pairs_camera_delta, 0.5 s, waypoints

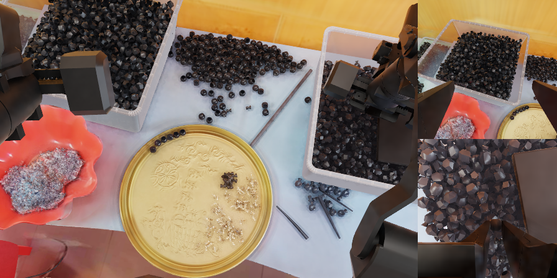R 303 -59 641, 8 20 98, 90 42 -15, 11. L -197 -87 396, -4 -49 87, 100 -4 3, 86. Camera 657, 0 -34 -94

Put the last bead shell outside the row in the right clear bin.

R: position x=+0 y=-1 z=-2 rotation rx=+0.2 ry=+0.0 rz=-0.2 grip=+23 | L: position x=+1 y=+0 z=-1 rotation rx=+0.0 ry=+0.0 rz=+0.1
